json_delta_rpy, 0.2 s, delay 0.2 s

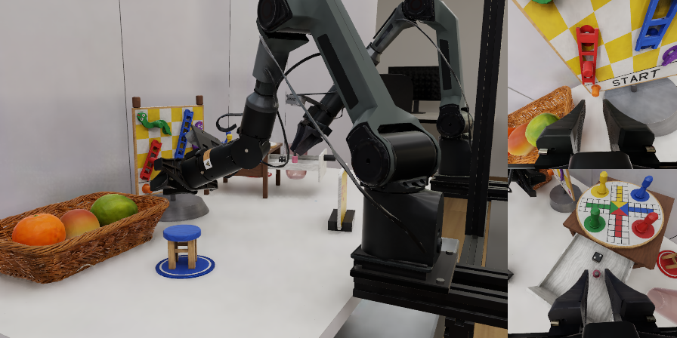R 371 -239 115, 45 45 -77, 72 -69 2, 27. L 492 160 78, 91 5 -41, -14 -90 -41, 29. Camera -123 877 282, 48 -86 -18, -87 -49 0

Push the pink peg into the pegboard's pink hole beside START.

{"right": {"position": {"x": 0.5, "y": 0.3, "z": -0.1}, "rotation": {"roll": 0.1, "pitch": -0.1, "yaw": -0.5}, "grip": 0.00}, "left": {"grip": 0.30}}
